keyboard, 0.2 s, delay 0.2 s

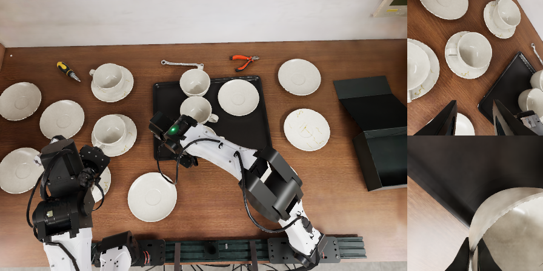R -48 858 263, 9 98 15, 56 -17 81, 6. L -288 680 201, -17 75 64, 60 -43 67, 35. Camera 920, -1 94 35, 100 1 0

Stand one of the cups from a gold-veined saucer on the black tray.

R> x6
